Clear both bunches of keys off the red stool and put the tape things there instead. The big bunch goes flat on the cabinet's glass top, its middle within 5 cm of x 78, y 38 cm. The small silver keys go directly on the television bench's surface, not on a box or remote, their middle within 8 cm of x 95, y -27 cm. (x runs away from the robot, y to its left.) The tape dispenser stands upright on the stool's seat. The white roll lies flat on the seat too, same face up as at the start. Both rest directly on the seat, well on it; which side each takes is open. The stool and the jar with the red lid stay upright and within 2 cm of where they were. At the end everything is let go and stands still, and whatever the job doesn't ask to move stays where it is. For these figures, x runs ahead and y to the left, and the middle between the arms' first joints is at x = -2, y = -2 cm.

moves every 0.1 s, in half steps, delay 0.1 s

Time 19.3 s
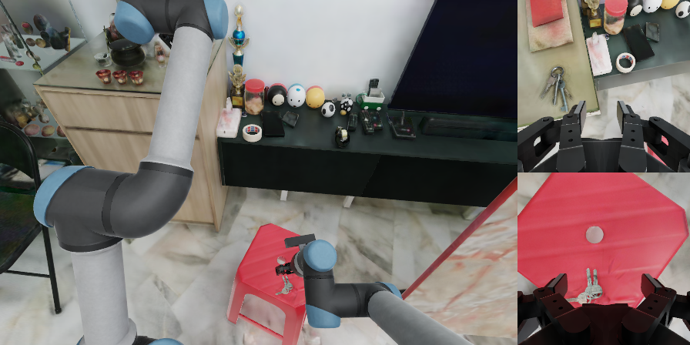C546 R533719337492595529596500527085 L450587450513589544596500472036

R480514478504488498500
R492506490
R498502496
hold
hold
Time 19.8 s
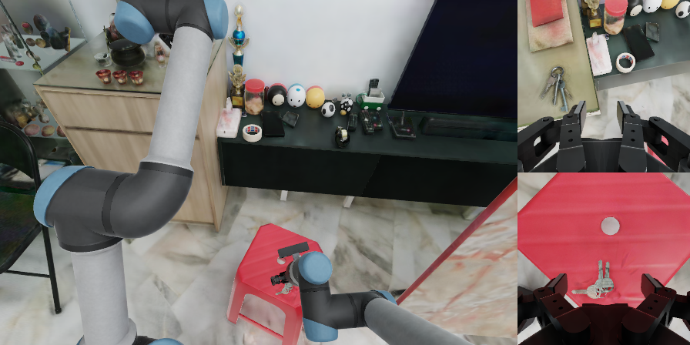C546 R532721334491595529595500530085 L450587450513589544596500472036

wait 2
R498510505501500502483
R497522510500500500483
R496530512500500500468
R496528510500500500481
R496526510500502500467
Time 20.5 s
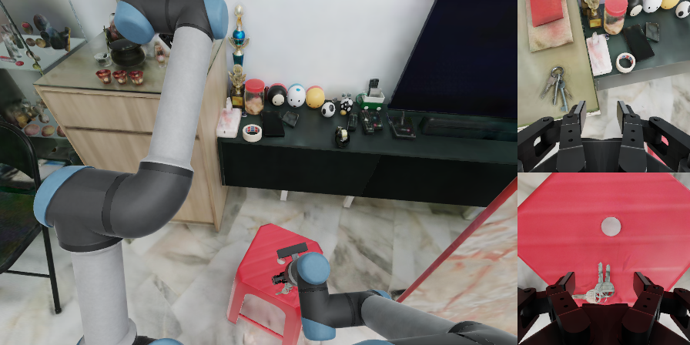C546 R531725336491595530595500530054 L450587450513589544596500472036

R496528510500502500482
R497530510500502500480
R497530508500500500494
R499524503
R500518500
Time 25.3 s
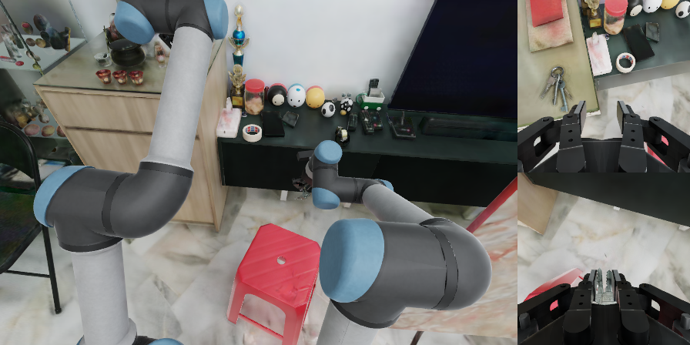C546 R552693425495594533599499517017 L450587450513589544596500472036

R546476665503512501490
R549478662502512499490
R550484653502512499490
R551490646502512499490
R552494637503512501490
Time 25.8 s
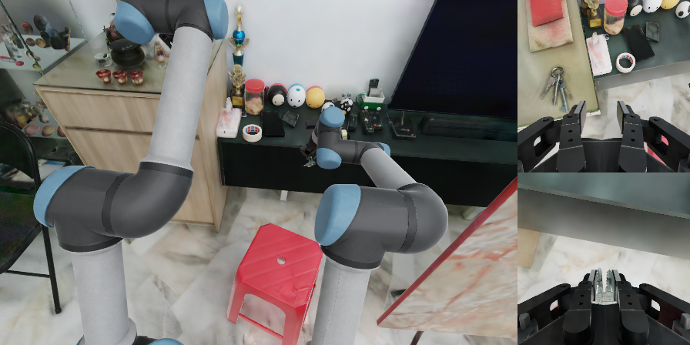C546 R562688458498593535600499509017 L450587450513589544596500472036

R552498628503512501490
R551504615503512501490
R549508603500512500490
R546510591500510500490
R543512579500510500490
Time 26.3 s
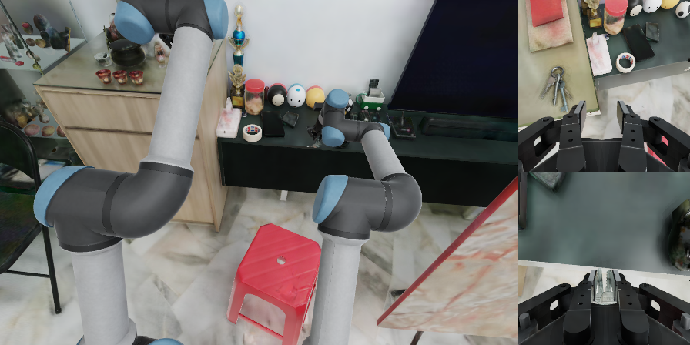C546 R574688486501593537600500499017 L450587450513589544596500472036

R541516568503510501490
R538516556503508501490
R534516547500508500490
R528514536500506500490
R522514528
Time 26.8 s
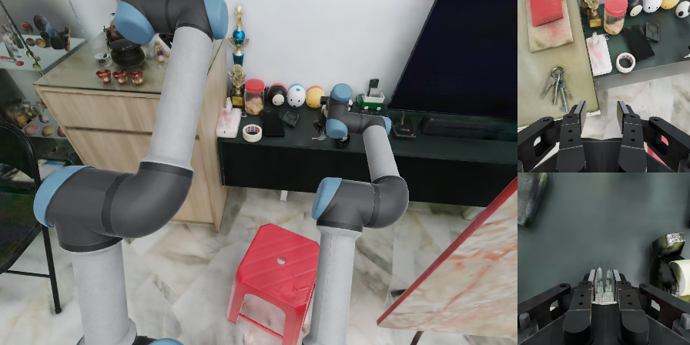C546 R581690497503592538600500494017 L450587450513589544596500472036

R516512517500504500490
R509510511
R504508505
R501506502
R500506500
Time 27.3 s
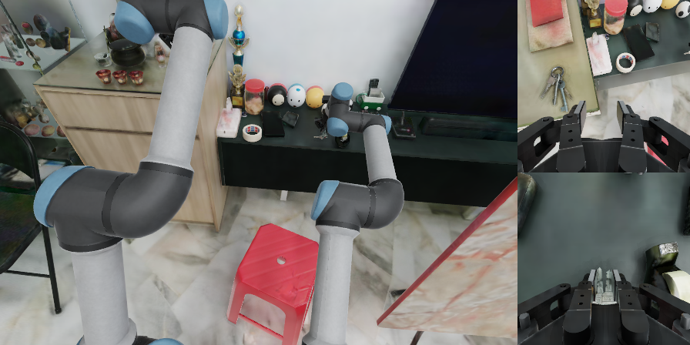C546 R583691499503592539600500492017 L450587450513589544596500472036

R500506500
R500504500
hold
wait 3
R500510500
R500518500
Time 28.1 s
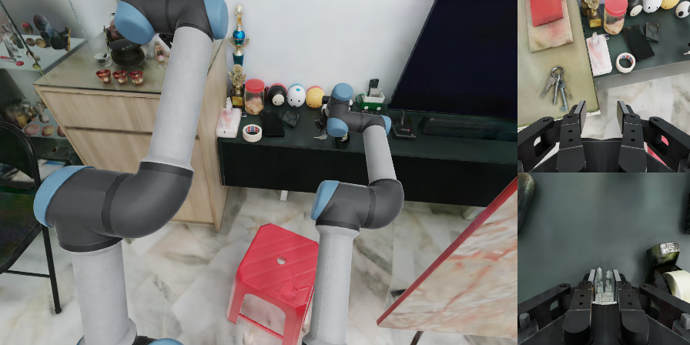C546 R583692499503592538600500492017 L450587450513589544596500472036

R500526500
R500526500
R500526500
R500522500
R500520500
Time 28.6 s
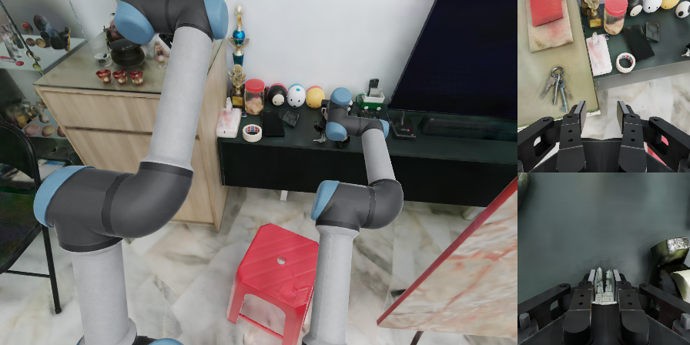C546 R583697499503592539600500492017 L450587450513589544596500472036

R500520500
R499516498
R499510498
R499504498500500500514
R500498500502500499514
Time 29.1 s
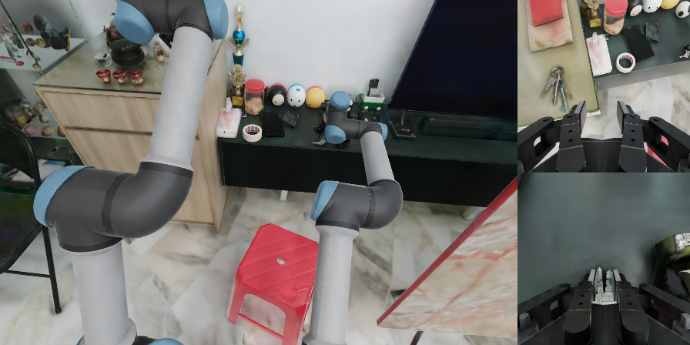C546 R583700499503592538600500492017 L450587450513589544596500472036

R500498500502500499514
R500496500501500502508
R500494500
R500496500
hold
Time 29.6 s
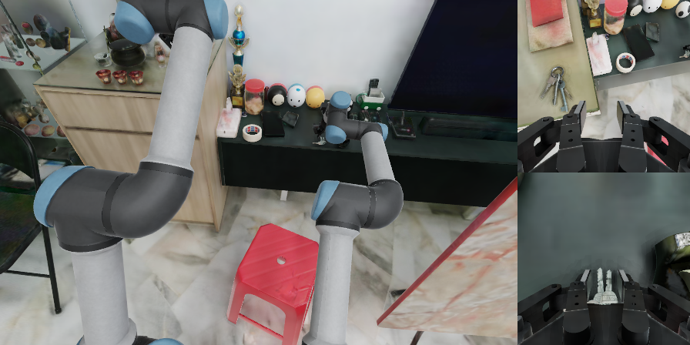C546 R583700499503592539600500492031 L450587450513589544596500472036

hold
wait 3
R501480491502496499500
R499464481
R497440467502492499500
R497432462502490499500
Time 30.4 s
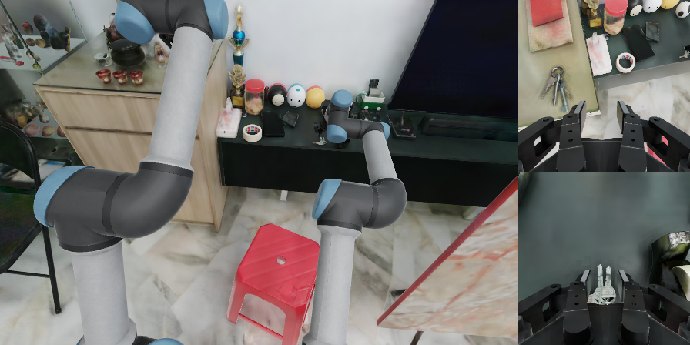C546 R583694496502592539600500494031 L450587450513589544596500472036

R513434464502488499510
R528446473502490499510
R555452475503490501527
R574450474503488501518
R584448474503486501535
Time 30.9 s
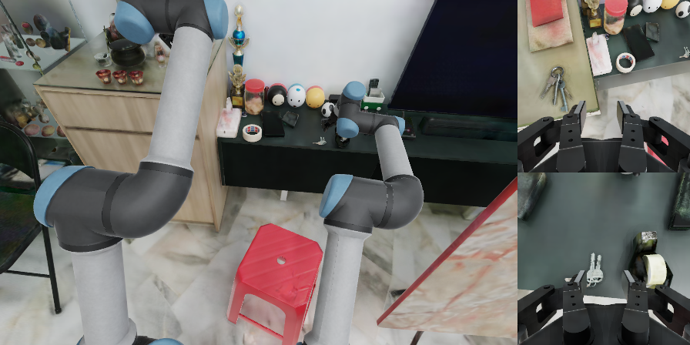C546 R591681489498591541600500503054 L450587450513589544596500472036

R583448475502486499523
R567460479502488499526
R551470483500492500515
R524486490500496500509
R509494496
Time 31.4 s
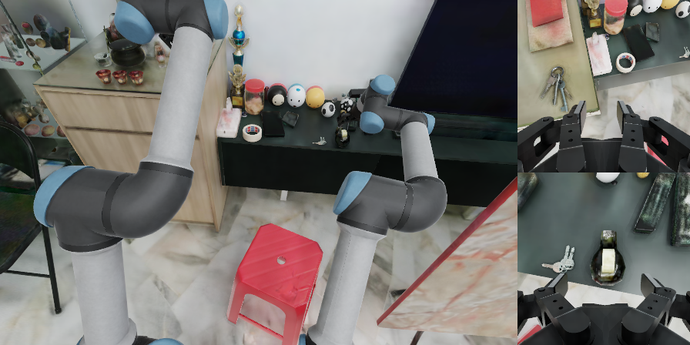C546 R605672485495591542599500511085 L450587450513589544596500472036

hold
hold
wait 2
R501514502
R500526504
R500536506500502500500
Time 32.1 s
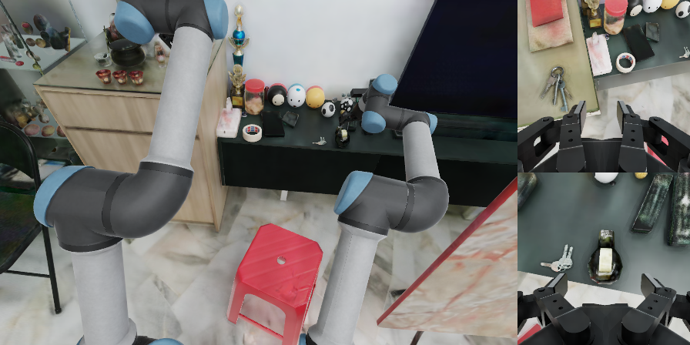C546 R606674485495591542599500511085 L450587450513589544596500472036

R500538506
R499540507498504501500
R499540507
R499542507
R499540507500502500500
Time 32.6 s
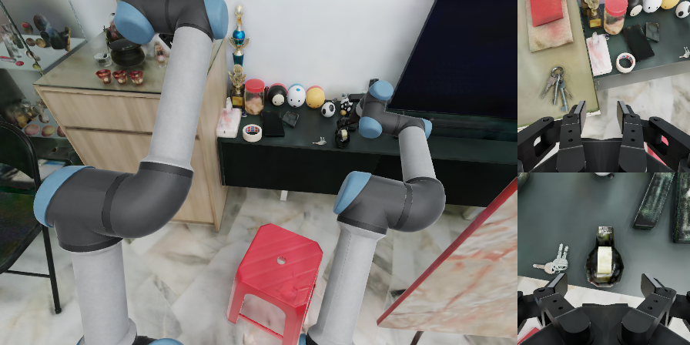C546 R606680487496591542600500510085 L450587450513589544596500472036

R497542508
R497542508
R497542510498502501500
R497542510
R498540512
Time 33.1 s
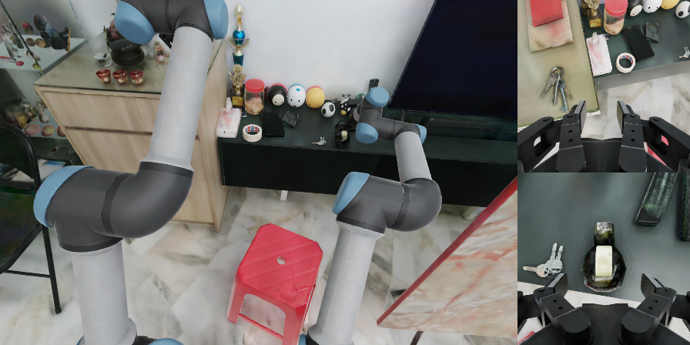C546 R606687488497591542600500508085 L450587450513589544596500472036

R498538512
R497538514
R495538515
R495536515
R497536514
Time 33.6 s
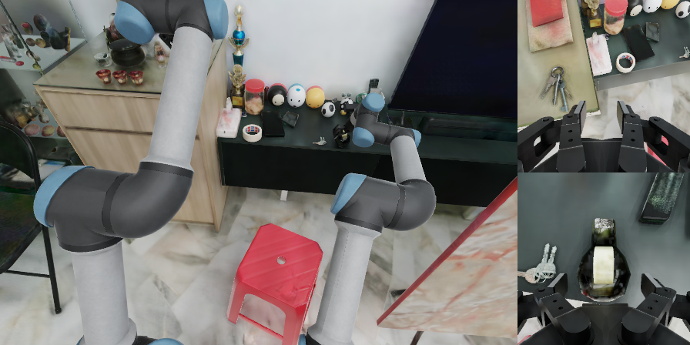C546 R606694491497591542600500508085 L450587450513589544596500472036

R497536514
R498536516
R496528512
R497520510
R498512505
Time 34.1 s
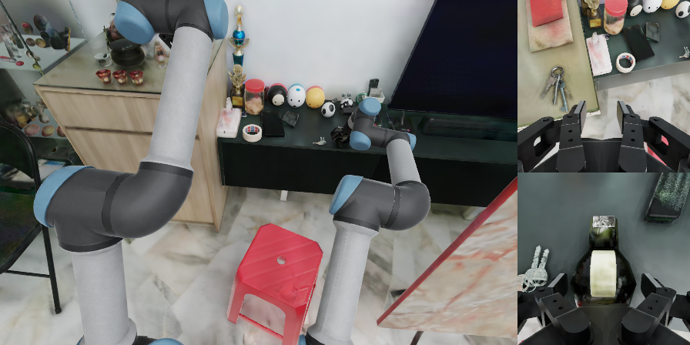C546 R605700494497591542600500508085 L450587450513589544596500472036

R497508503
R496506502500502500460
R498506501500502500460
R498506501500502500460
R498506501500500500460
